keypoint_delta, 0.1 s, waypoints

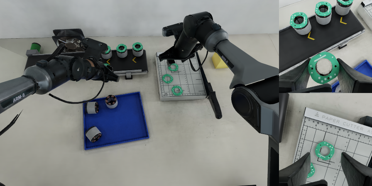R 144 544 425, -6 98 19, 95 0 32, 53. L -126 518 359, 22 82 52, 91 2 -41, 43. Camera 589, 0 89 46, 100 0 0

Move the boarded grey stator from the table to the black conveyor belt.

R500500500495499499504499502 L473502535488502505497503493
